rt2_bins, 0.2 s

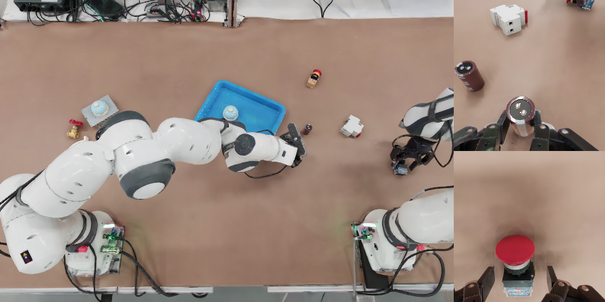R 233 -656 22, -43 6 -90, -16 -99 1, 64. L 294 -249 34, 18 -68 -71, -96 -27 1, 29. Camera -70 35 1045, 35 0 -94, 0 -100 0

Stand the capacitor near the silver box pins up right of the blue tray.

0 128 128 128 128 128 128 59 128 128 128 128 128 128 254
